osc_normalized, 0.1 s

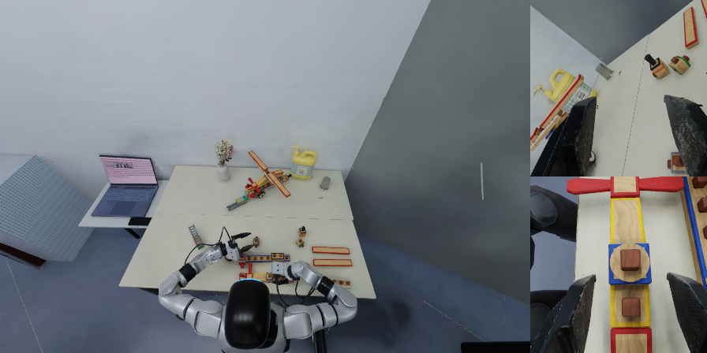R 191 -71 69, 1 68 -73, 100 -2 -1, 50. L 303 38 200, 43 -90 -10, -65 -23 -73, 50. Camera -57 -44 1066, 65 2 -76, 3 -100 -1

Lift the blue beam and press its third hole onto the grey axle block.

[0.000, -0.006, 0.012, 0.000, 0.000, 0.000, -0.24, -0.013, 0.010, -0.031, 0.098, -0.025, -0.045, -0.22]
